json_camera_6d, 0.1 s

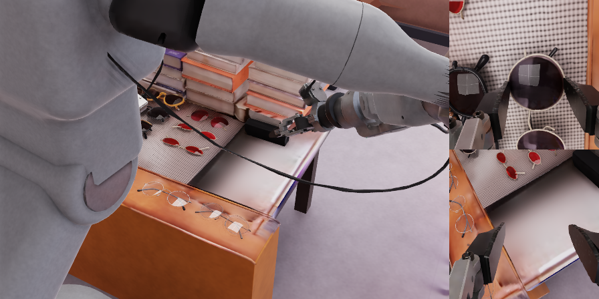R 128 -36 1128, -51 21 83, 83 -14 54, 60. L -263 -34 1366, 0 77 63, -50 55 -67, 48. Camera 864, 1 -78 -63
{"right": {"position": [0.128, -0.036, 1.128], "rotation": [-0.233, -0.967, 0.103, 0.829, -0.142, 0.541], "gripper": 0.060}, "left": {"position": [-0.263, -0.034, 1.366], "rotation": [0.865, 0.320, -0.387, -0.502, 0.545, -0.671], "gripper": 0.048}}

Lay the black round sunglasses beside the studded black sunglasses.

{"right": {"position": [0.128, -0.036, 1.128], "rotation": [-0.232, -0.967, 0.104, 0.830, -0.141, 0.540], "gripper": 0.060}, "left": {"position": [-0.265, -0.022, 1.375], "rotation": [0.865, 0.321, -0.385, -0.501, 0.544, -0.673], "gripper": 0.039}}
